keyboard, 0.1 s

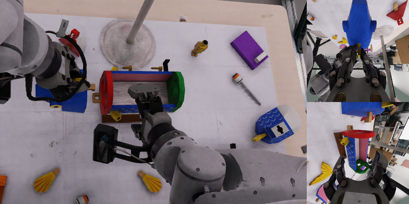R 161 704 203, -25 69 68, -8 -71 70, 90. L 33 668 233, 49 87 5, -9 0 100, 7. Camera 852, 26 92 28, 96 -27 0

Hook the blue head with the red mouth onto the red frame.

L> d2 x7
